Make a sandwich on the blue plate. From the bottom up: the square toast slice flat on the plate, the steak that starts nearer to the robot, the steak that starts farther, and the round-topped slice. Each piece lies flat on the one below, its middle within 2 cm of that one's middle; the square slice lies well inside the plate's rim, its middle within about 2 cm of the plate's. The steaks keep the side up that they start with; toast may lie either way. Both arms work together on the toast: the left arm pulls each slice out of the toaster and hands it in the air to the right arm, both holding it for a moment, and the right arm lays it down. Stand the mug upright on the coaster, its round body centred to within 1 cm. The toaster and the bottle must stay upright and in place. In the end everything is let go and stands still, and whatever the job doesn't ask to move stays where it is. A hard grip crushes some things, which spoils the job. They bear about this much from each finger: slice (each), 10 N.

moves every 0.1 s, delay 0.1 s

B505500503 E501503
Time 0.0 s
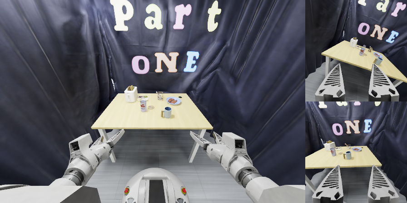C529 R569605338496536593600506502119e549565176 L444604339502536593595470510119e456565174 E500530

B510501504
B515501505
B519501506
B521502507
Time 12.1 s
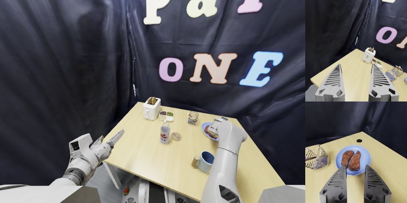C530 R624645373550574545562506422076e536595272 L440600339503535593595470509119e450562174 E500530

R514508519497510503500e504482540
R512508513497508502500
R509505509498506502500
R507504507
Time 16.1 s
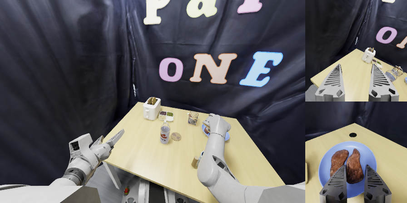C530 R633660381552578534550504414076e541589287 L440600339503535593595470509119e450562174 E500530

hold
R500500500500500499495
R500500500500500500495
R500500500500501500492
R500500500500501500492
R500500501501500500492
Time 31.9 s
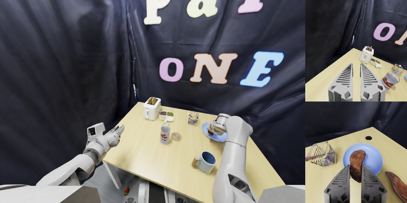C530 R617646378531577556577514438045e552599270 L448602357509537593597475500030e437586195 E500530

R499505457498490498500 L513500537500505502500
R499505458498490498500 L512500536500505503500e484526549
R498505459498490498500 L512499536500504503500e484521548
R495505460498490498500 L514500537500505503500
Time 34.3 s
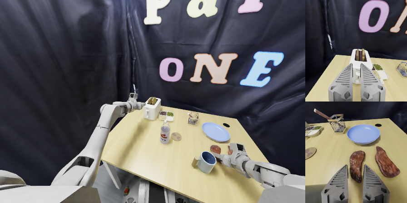C530 R609660337508577563596512473063e584588205 L478607433533543584594492467030e420589284 E500530

L504497514
L504498511
L504499509501501501500
L505499508
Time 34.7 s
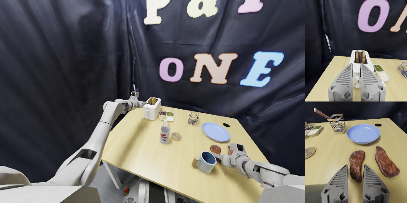C530 R609660337508577563596512474063e584588205 L479607437534543584593494465030e420587289 E500530

L503498507500502500500
L503498506
L502498506
L504499505
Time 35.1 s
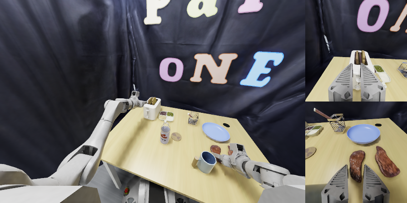C530 R609660337508577563596512474063e584588205 L480607440535543583593494464030e420585291 E500530

L504499504
L503499502
L502499501
L502499500
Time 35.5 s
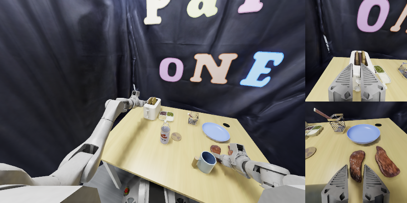C530 R609660337508577563596512474063e584588205 L480606441535543583593494464030e421584292 E500530

L502499500
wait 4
L507505513500501501500
L513510525
L509506521
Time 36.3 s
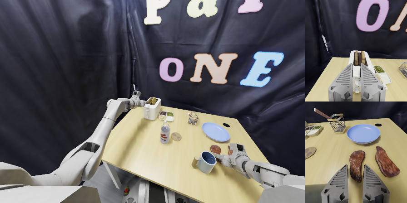C530 R609660337508577563596512474063e584588205 L483609445536544582593495463030e422583295 E500530

L508504519
L509508520
L509507519500501499500
L506504516
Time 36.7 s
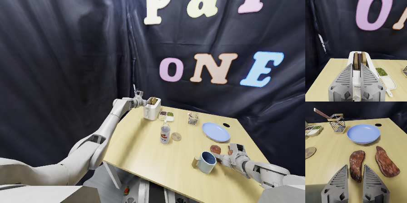C530 R609660337508577563596512474063e584588205 L487612452537543582592494462030e425578301 E500530

L504504513
L505504511
L503502507
L502501505
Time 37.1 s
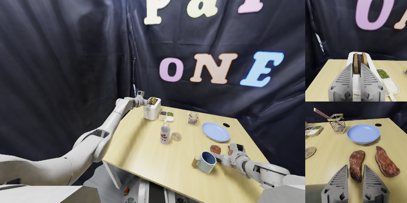C530 R609660337508577563596512474063e584588205 L488613456537543582592494462030e428575305 E500530

L502502505
L502503505
L502502505
L502502505
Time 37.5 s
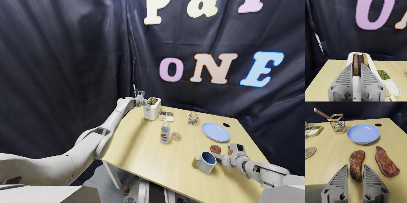C530 R609660337508577563596512474063e584588205 L489614458537543582592494462030e429573307 E500530

L502502505
L501502504
L501501502500500500487
L500501501500500500487
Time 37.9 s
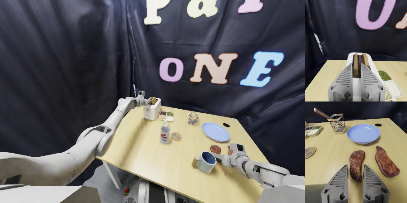C530 R609660337508577563596512474063e584588205 L490615459537543582592494462023e429572308 E500530

L500501500500500500494
hold
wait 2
L500501500500500500495
L500501500500500500495
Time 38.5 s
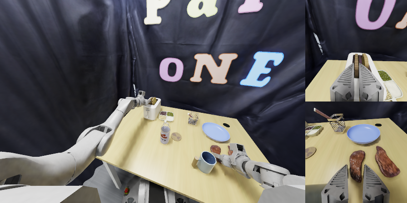C530 R609660337508577563596512474063e584588205 L490615460537543582592494462014e430572308 E500530

hold
hold
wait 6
R501484506 L500487501
R502469512 L499474502
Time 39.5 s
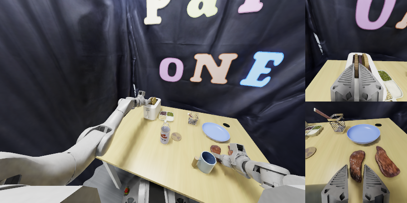C530 R609659337508578562596512473063e585589208 L490614459537543582592494461013e429571308 E500530

R492459525503500506540 L498454504
R481458532505501511540 L496443505
R477458537506502514539 L497437506
R476459539506502515521e515505534 L497437505
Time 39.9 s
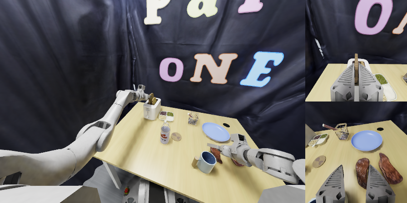C530 R601641349496574567592529473113e587593219 L490593460537543582592494461013e429568311 E500530

R480464535505502513511e524495522 L508454496500500498500
R487471528504502510500 L519471487500502496500
R485474525504501510500 L525483481499503495500
R484474525504501510500e513496514 L525492479499502495500
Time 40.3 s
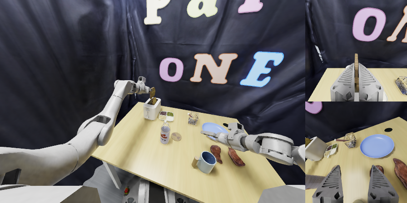C530 R595631359488570570586543472119e591594227 L496582456541542581591490459013e430567312 E500530

R484473525504502510500e515494512 L528497477499502495500
R485474524504502509500 L530502475498503494500
R491483516503501506500 L518501484498502496500
R490482516503501506500 L517501485499501496500
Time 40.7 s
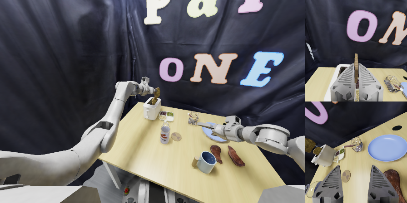C530 R589623367481565574579554473119e595593232 L507582448547540578588483456013e434573308 E500530

R485477520503501509500e509496512 L522500481499502495500
R483473525504501510500e512495514 L529502475498503495500
R492483516502501506500 L516501485499501497500
R490482516503501506500 L517500485499501496500
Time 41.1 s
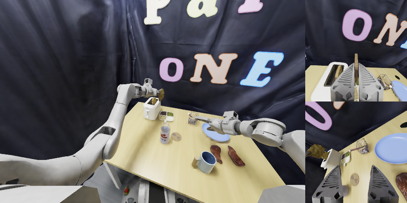C530 R584615374475559577572564474119e596592237 L515582441551539577586478454013e437577305 E500530

R485478520503501509500 L522500480499502495500
R482473523504501511500e507496513 L529501475498503494500
R491481516503501506500e511493505 L517502485499502497500
R491482515503501506500 L518501485499502497500
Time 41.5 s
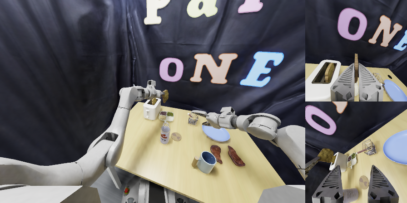C530 R578607382470552580563573476119e597592242 L525582433556536574582472451013e441582300 E500530

R485479518503501509500 L523500480499502495500
R482473524504501511500 L530500475499503494500
R489481516502501507500e506496509 L518501484499502497500e500506493
R490481516503501507500e507495508 L518499485499501496500e499505494
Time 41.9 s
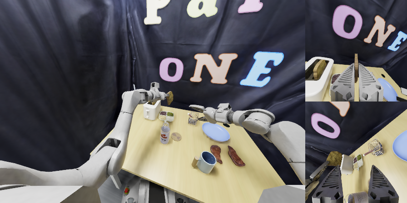C530 R573599389465546582554581478119e598592246 L535582425561534571579466449013e444586297 E500530

R486478519503501508500 L519499484499501496500
R484475521503501509500 L524500479499502495500
R490480515503501507500 L517499486500502496500
R492484512503501506500 L514499488500501497500
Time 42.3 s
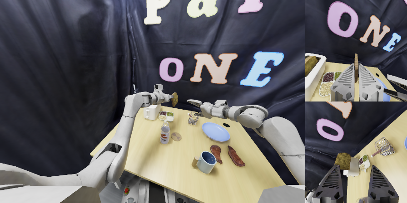C530 R568593395463540584546586480119e598592249 L541583419564531570576461447013e445588294 E500530

R490485512502500506500e503497507 L514498488499501497500
R491484512502500505500e506496507 L514498488499501497500e498502497
R495487510502501504500 L511499491e494501499
R494489507501500504500 L504500496500500499500
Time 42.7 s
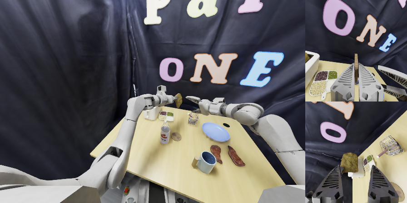C530 R565588399461535585540590481119e598591252 L547582414567530568573458446013e446589292 E500530

R495491506501500503500 L503499496
R496492505 L504498496
R496494504501500502500 L505498496500501499500
R497494504e504497501 L504498497
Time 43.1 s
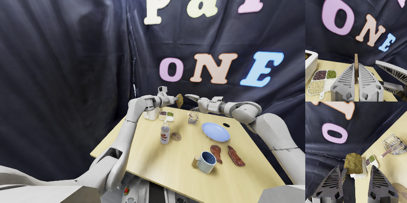C530 R564586401460533586537591482119e598591253 L549582412568529568572457446013e446590291 E500530

R497494504501500502500e505496500 L504498496500500498500
R497494504501500502500 L505499496
R497496502 L504498497e493499501
R498496501 L501497499e492498503
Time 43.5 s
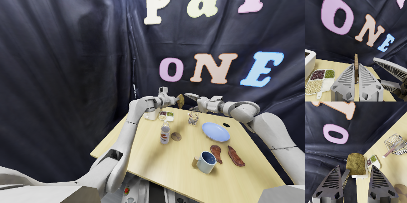C530 R563585403460532586536592483119e598591254 L552583410569528567571456445013e446590291 E500530

R498497500 L495498503
R498497500 L497498503
R498497500 L498498502
R499498500 L498498502
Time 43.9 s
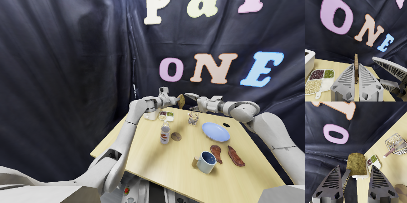C530 R563584403460531586535592483119e598591254 L551582411568528567572456446013e445590291 E500530

L498498501
L499498501
hold
hold
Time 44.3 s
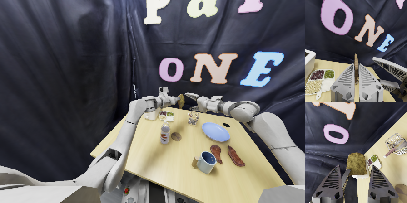C530 R563584403460531586535592483119e598591255 L551582411568528567572456446013e445590291 E500530

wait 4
R495505513
R492509524
R497506524501500500500
R498503521502500500485
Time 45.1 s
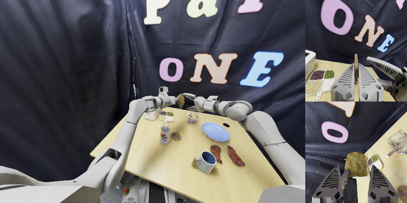C530 R560587409459531586535592483119e597591259 L551582411568528568572456446013e445590291 E500530

R496506517501500499485
R496505515501500499493
R498504513
R499503508
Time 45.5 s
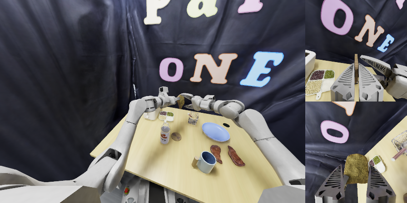C530 R558588415458530586535592485103e596591263 L551582411568528568572456446013e445590291 E500530

R499503506
R498504506
R499504507
R499503506
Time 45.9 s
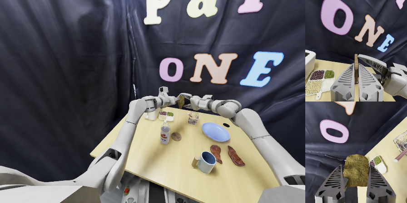C530 R557589417458530586535592485103e595591265 L551582411568528568572456446013e445590291 E500530

R499503506
R499503506
R500503506
R501502504
